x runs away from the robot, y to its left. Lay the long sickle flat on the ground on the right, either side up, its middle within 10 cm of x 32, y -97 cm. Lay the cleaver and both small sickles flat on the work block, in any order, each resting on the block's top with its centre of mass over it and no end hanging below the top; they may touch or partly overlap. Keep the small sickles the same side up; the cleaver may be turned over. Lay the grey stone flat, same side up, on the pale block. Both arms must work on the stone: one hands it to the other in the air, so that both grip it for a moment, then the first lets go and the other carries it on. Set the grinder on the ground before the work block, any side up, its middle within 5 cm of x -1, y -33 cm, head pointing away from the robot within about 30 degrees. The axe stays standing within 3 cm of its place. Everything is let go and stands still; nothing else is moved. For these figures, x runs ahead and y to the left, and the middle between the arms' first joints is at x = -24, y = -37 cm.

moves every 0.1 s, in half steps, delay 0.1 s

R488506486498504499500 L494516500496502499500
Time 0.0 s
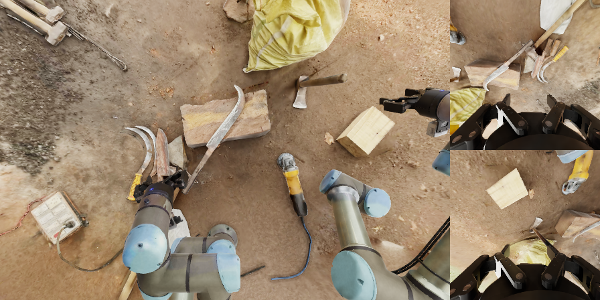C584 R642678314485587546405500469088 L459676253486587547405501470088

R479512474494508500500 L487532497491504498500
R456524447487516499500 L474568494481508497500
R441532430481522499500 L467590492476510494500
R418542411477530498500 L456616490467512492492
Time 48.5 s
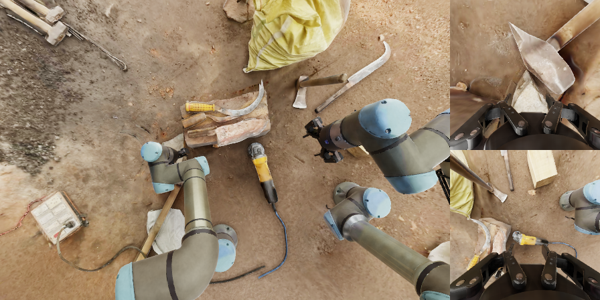C584 R577684273492600496547500412066 L448784269513599498410511458082

L492446516482502494490
L489446523482502494490
L488448528482502492490
L487454532484502492490
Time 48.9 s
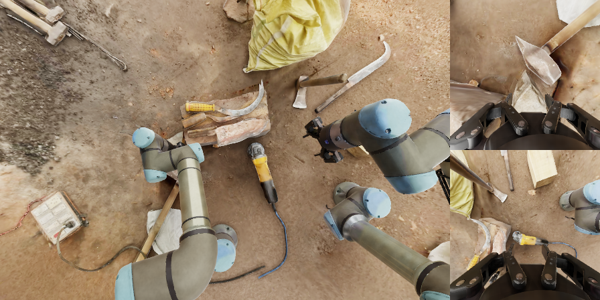C584 R577684273492600496547500412066 L446773273517597485410509458079

L486458534484502492490
L484464537479502491460
L484466537477502489460
L484472537472500488460
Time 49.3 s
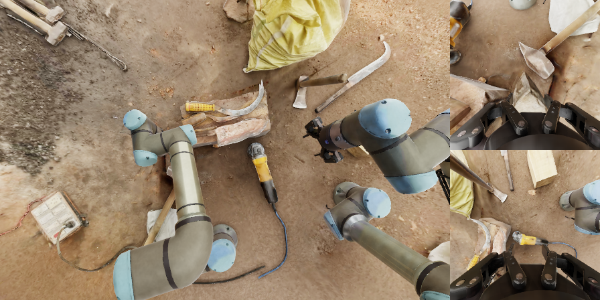C584 R577684273492600496547500412066 L444765279522594473410509458076

L486476534472500488490
L486482536470500487460
L486486534469500485460
L486488534468500485460
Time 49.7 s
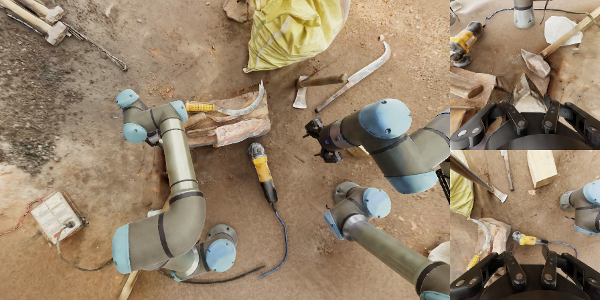C584 R577684273492600496547500412066 L441761285529585456410508457075

L485490532466500486490
L485492532466500486490
L486494534466500486490
L487498532470500487490
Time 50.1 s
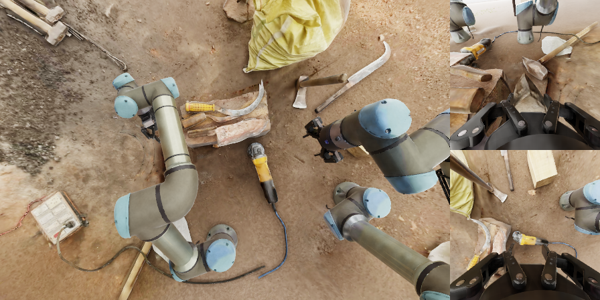C584 R577684273492600496547500412066 L438759292536571439411507455074

L489500530472500488490
L489502523475500490490
L491502521477500491490
L492502518482500492490
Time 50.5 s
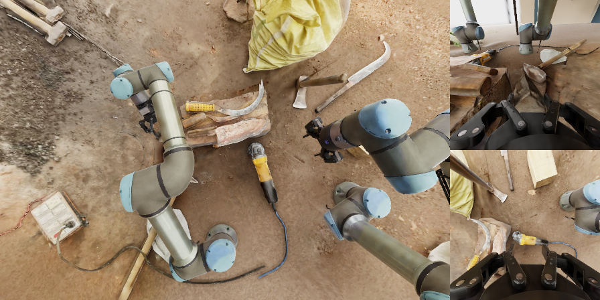C584 R577684273492600496547500412066 L436759297540557428411505454074

L494502516484500492490
L496502509488500495490
L499502502495500497490
hold
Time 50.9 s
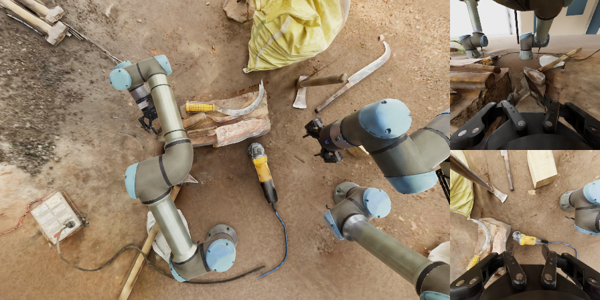C584 R577684273492600496547500412066 L435759299542548423411505454074

hold
hold
hold
L500498500500500500514
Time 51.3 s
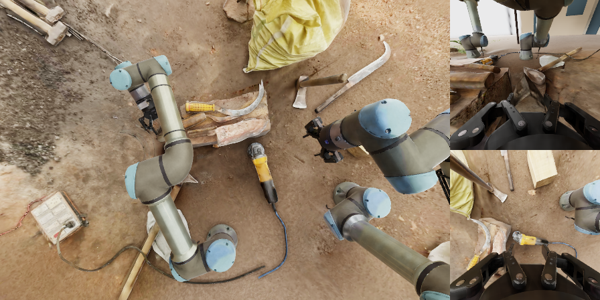C584 R577684273492600496547500412066 L435759299542548423411505454074

L500500500498500500514
L500500500498500500514
L500502500500500500510
L500506500
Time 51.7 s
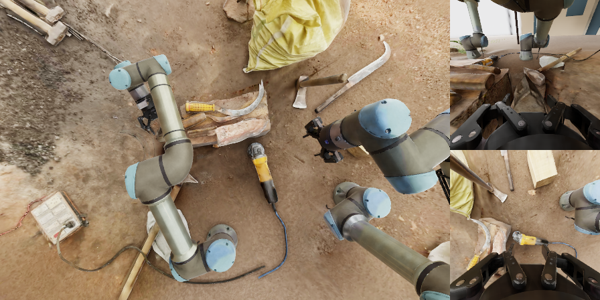C584 R577684273492600496547500412066 L435758299542548423411505454088

L500506500
hold
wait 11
L500490502508500508500
L501480504518500514500
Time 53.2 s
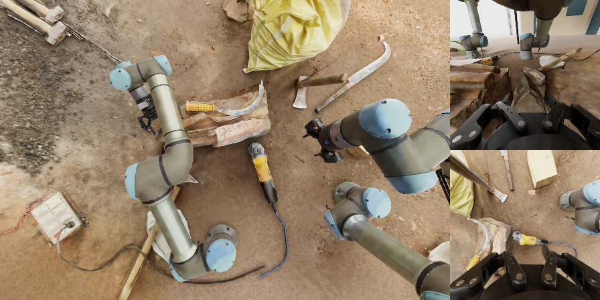C584 R577684273492600496547500412066 L435759299542548423411505454088

L501462504531500523500
L501454506537500526500
L500450506531484523500
L496450507521470517500
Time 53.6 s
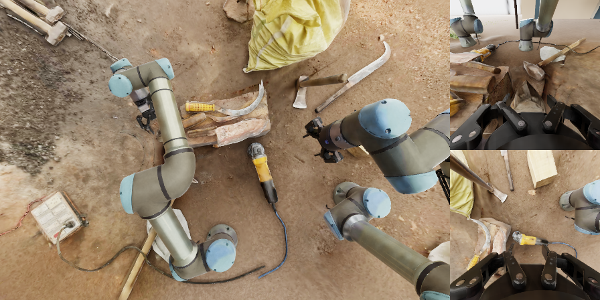C584 R577684273492600496547500412066 L435753300535567434411501454088

L487444507509438510500
L483436504503418505500
L467452498500400498500
L457472492497398495500
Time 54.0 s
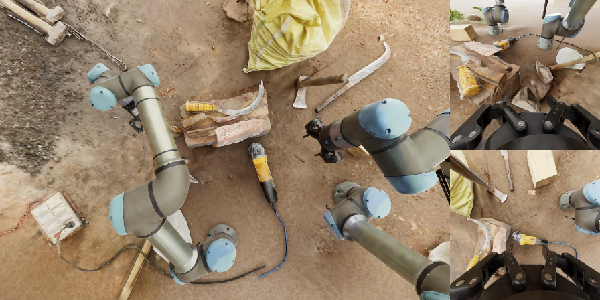C584 R577684273492600496547500412066 L433744301553573456436500423088

L440504482494402491495
L435520477493406487495
L434532475493416487494
L438530476495422489500
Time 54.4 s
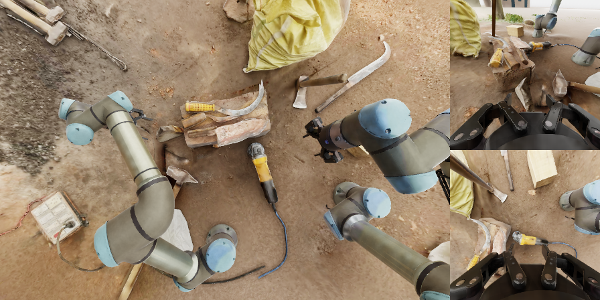C584 R577684273492600496547500412066 L422745298573568493493498400083

L455520484496444493500
L468512487497460495500
L487502497498482499500
L495498497500492500500
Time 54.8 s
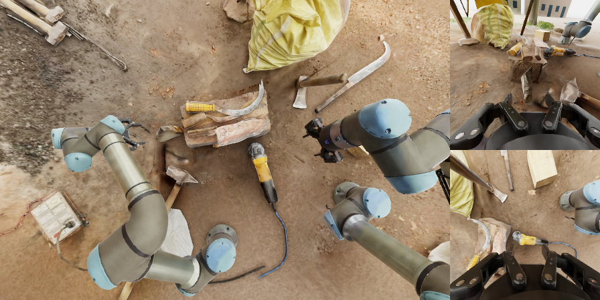C584 R577684273492600496547500412066 L415750295575564517526495404081

L500494500
L502496500
L500496500
L500496500
L500494502
L500494502
L500494502
L500496500
L500496500
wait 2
L514512505500500500492
L527528510500500498492
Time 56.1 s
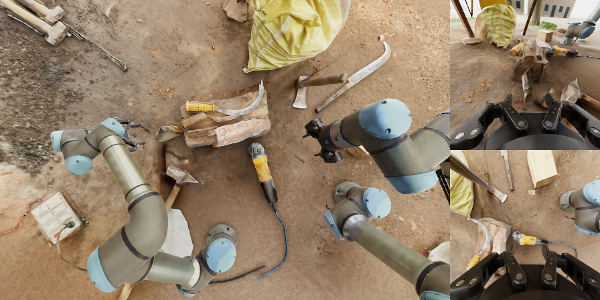C584 R577684273492600496547500412066 L414750295574564518528495404081

L551554516500500498481
L565570519500500498488
L565572519500500498487
L553558516
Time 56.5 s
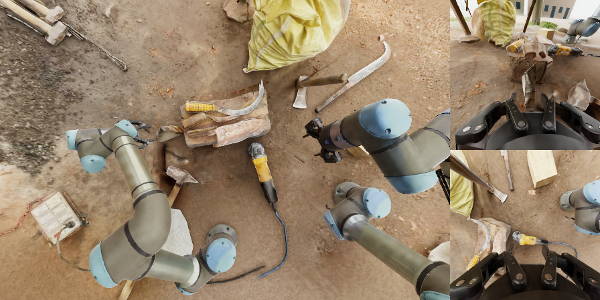C584 R577684273492600496547500412066 L423759298575564518528495404062

L547552513
L548552511
L544546510
L537540509
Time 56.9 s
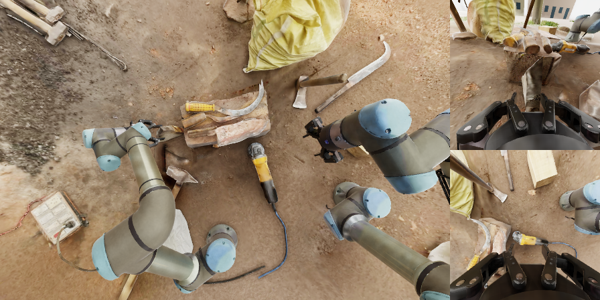C584 R577684273492600496547500412066 L432768301575564519528495404060

L522524505
L509512502
L501502498500498500460
L502502500500498500460
